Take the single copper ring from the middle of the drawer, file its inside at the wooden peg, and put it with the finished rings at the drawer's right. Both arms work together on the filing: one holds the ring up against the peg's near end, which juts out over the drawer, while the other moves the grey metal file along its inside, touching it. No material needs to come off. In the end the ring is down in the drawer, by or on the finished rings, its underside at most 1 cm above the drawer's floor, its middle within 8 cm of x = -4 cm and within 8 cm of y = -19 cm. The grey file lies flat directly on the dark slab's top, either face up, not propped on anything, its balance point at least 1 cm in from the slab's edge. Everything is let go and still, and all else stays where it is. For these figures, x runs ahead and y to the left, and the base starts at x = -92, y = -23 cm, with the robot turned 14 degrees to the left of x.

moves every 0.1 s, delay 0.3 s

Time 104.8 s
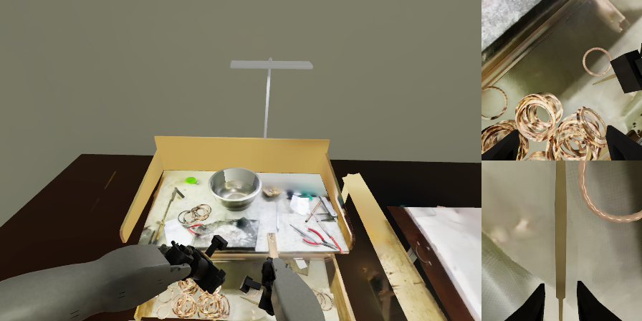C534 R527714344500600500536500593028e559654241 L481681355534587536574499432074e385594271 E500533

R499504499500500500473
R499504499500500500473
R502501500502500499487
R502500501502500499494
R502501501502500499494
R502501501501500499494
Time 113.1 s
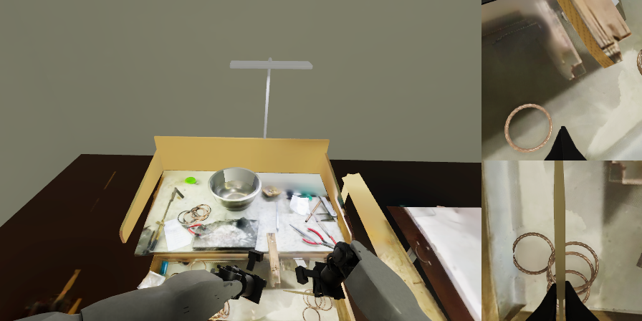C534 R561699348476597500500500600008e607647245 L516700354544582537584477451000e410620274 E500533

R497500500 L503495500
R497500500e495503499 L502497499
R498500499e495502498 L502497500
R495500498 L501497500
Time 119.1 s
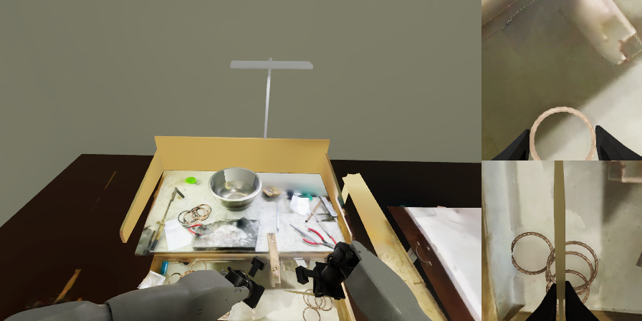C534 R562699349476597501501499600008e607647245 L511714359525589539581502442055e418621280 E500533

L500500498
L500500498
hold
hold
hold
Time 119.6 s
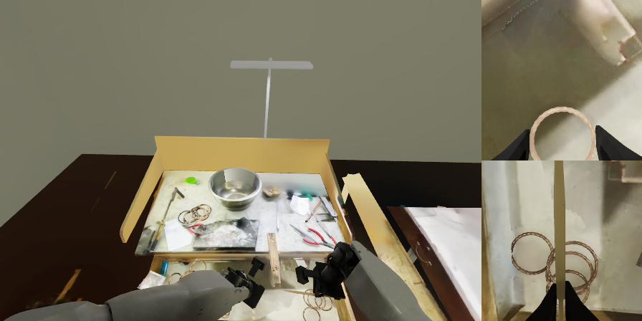C534 R562699349476597501501499600008e607647245 L511714360526588539581502442055e418621280 E500533

L500496499
L500492498
L501483496499500498490
Re508495503 L503473496499499497490
R500499501e510494504 L501470498499497494490
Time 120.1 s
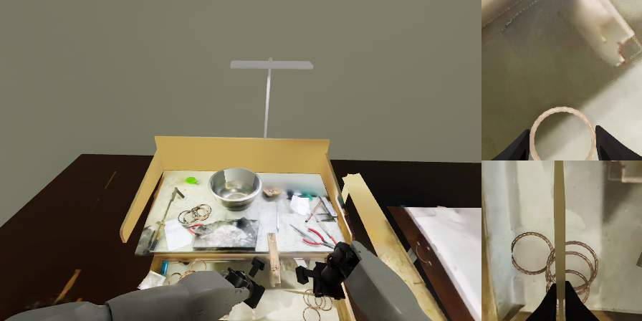C534 R562699349476597501501499600008e608647245 L512714359526588539581502442055e417621279 E500533

R501499501 L504469500500495490490
R501498504 L507474498498494486490
R499498503501501501494 L509480494497493483490
R498500501 L510483492497493482490
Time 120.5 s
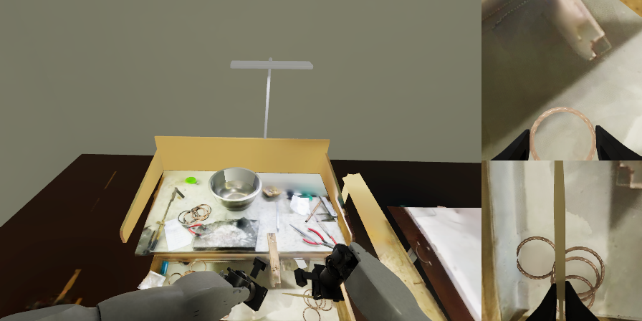C534 R561699347475597499500501600008e609646245 L514707355531588537582496443055e414620277 E500533

R498501500499500502494e510494504 L510483492496493483490
R498502499e511493504 L510482493496493483490
R501501500 L510480496497492482490e493509481
R502501501500500501494 L510482496497492482490e495511480
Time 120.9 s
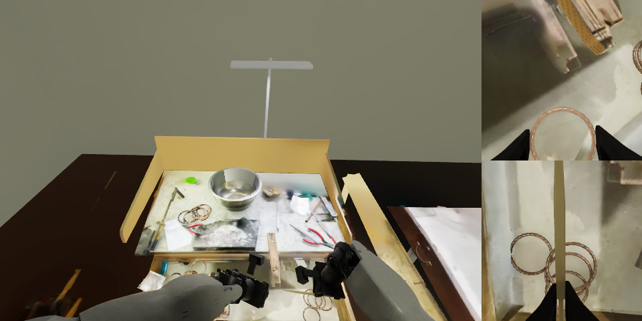C534 R561699349474597501501499600008e609646245 L518700351547581536583474452055e409621272 E500533

R499501501 L510488494497493483490
L511491495497494483490
R498501500e507495503 L511491498496493482490
R497501500500500502494e508494503 L510490502496492483490
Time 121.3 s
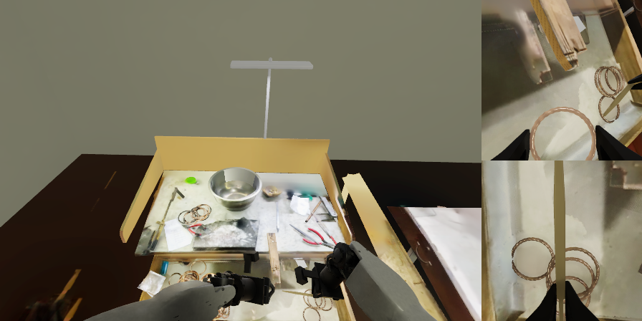C534 R561700349473596500501500600008e611645246 L523693350562568539578450463055e407625265 E500533

R498501501 L509491504497492484490
R494501502500500503494 L508493507498494487490
R489499504499500505494 L508494509498496489490
R480497504499500506494 L505494514500497493490e511507498
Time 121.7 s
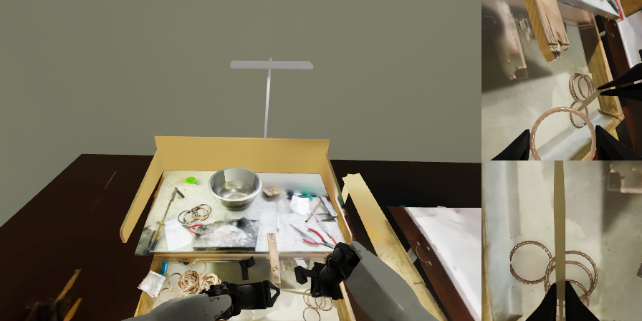C534 R560700349471596500500500600008e612644247 L527691347573555541567431473055e407629259 E500533

R475495505500500506494 L501493517501498497490e509505501
R476495504500500506494 L501494514
R481496502500500505494 L501494510
R486496501500500503494e500497504 L501493509
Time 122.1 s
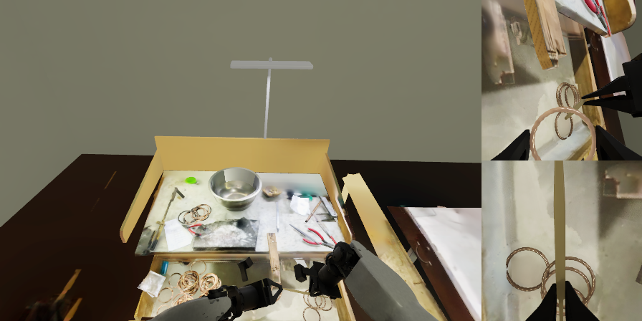C534 R558700351467594500502501600008e610645248 L529691349577546544559422479055e409632257 E500533

R488497500500500502494e502496504 L500492509
R489497501500500502494 L500492509
R491497500 L499491509
R492498499 L500491508
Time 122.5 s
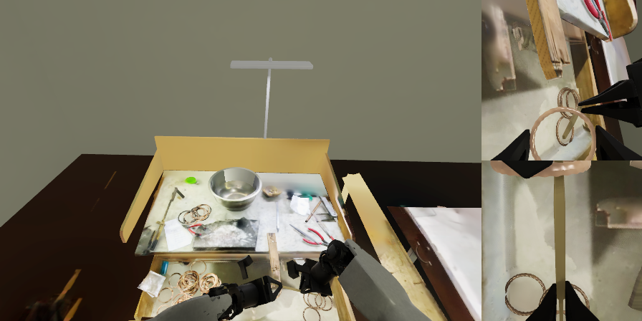C534 R550698352461592501501500600008e607645249 L530691351577546544558421480055e411633257 E500533

R491498499500500502494 L500492508
R489497500 L499492508
R490498499 L499492507
R493499498 L500493506
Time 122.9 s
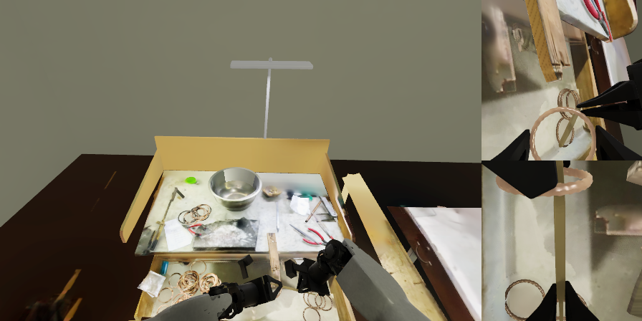C534 R549698352460592501501500600008e607645249 L530691351577546544558421480055e411633257 E500533

R496499499 L500495503
R497499499 L500498501
R497499499
R497499499
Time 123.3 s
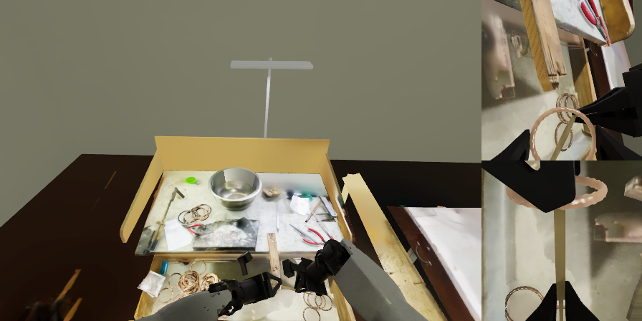C534 R547698352459591501501500600008e606646249 L529690353577545545558421479055e411633258 E500533

R498499500
hold
hold
hold
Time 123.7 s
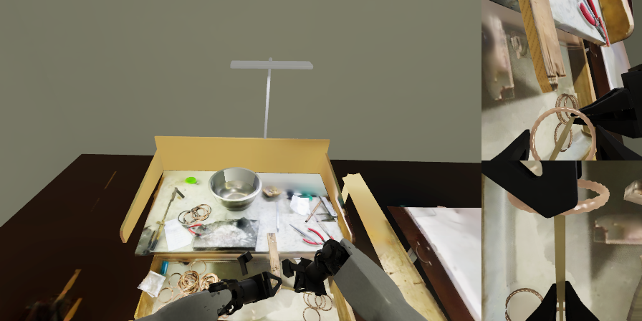C534 R546698352459591501501500600008e606646249 L529689353577545545558421479055e411633258 E500533

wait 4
R503498501 L503498501
R506497503 L505497502
R513496507 L509496505
R519494511 L512494507
R520496515 L510495511
R518496518 L507496512
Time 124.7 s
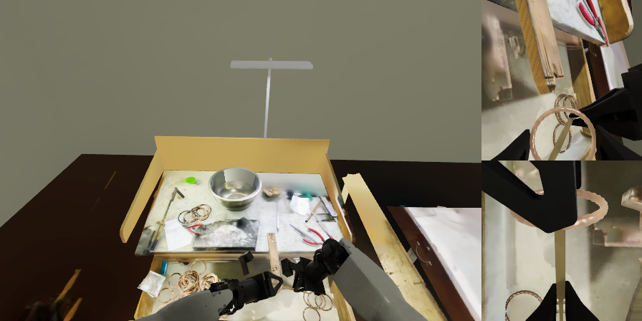C534 R546697352458591501501500600008e606645250 L531689354577545545558421479055e412633259 E500533

R511498517 L501498512
R506499515 L498498510
R503501512 L497498506
R500501509 L497499505
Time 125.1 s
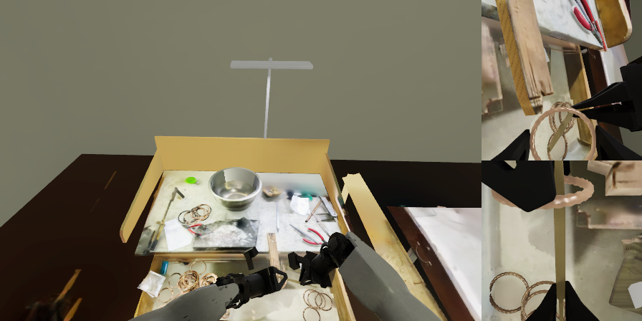C534 R552697358459591501502499600008e607643254 L534688357577545545558421479055e416634261 E500533

R499500506e500495507 L498499503
R499499505e502495506 L498498503
R494493505 L498497503
R489488503 L498497503
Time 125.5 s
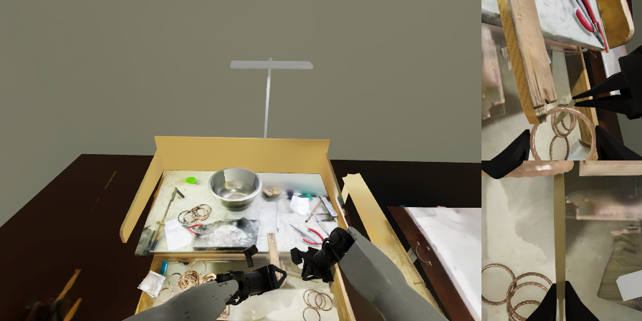C534 R554698362459591500501501600008e606642257 L534689358578546543558422479054e416633262 E500533

R480484503 L498497503
R473482503 L499497503
R479487504 L499497503
R489493505 L499497502
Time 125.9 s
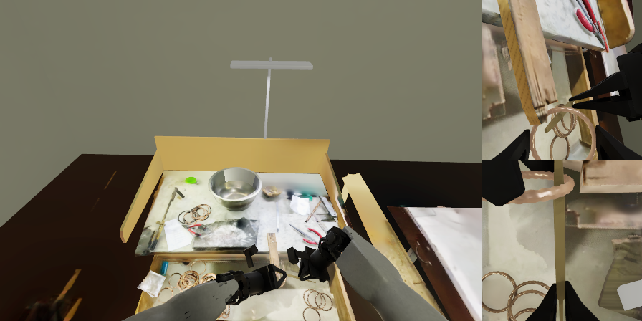C534 R551697362459591499501502600008e606641259 L534689358578546543558422479054e416633262 E500533

R511504504 L499498502
R525510503 L500497502
R530512504 L500497502
R530511505 L499498501
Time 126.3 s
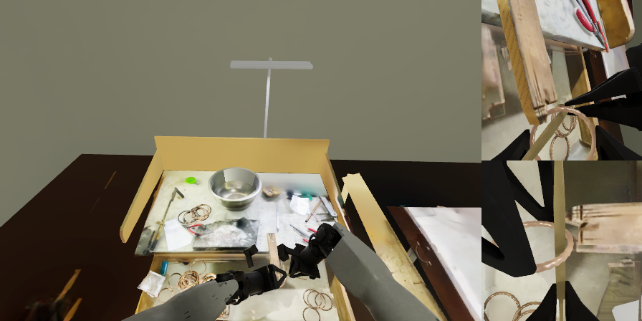C534 R543693362458591499500501600008e603642260 L534689358578546543558422479054e416633262 E500533

R511501503 L499498501
R494492502
R480486502
R472484502e494497507
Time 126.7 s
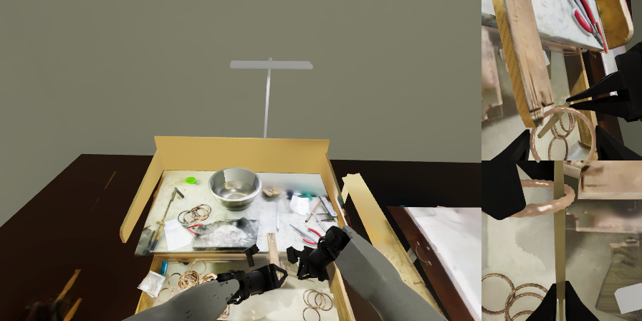C534 R552697362458591499500501600008e605641259 L535688359578546544558422479054e417633263 E500533

R478487503e496497507
R490492504
R512504503
R526511503
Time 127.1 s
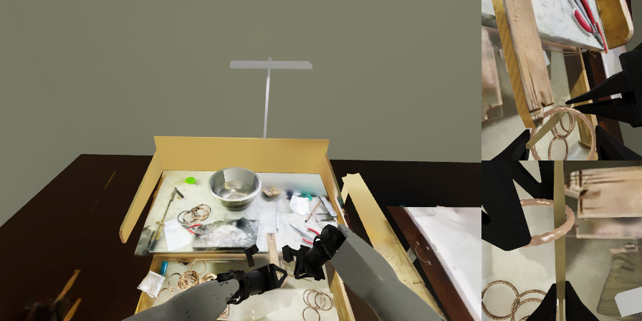C534 R546695362459591500501501600008e605641260 L534688359578546544558422479054e417633263 E500533

R531513503
R530511503
R511501503
R493492501
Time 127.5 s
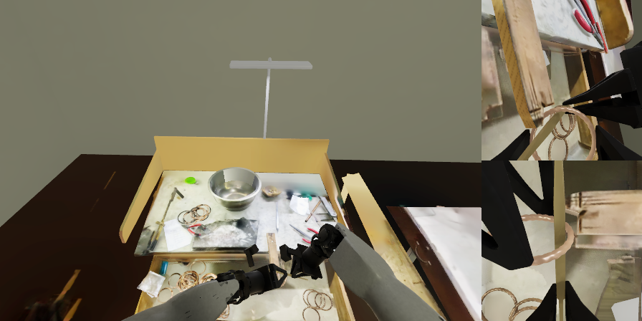C534 R547695362457590499499501600008e605641260 L534688359578546544558422479054e417633263 E500533

R480487501
R471483502
R478488504
R489493504
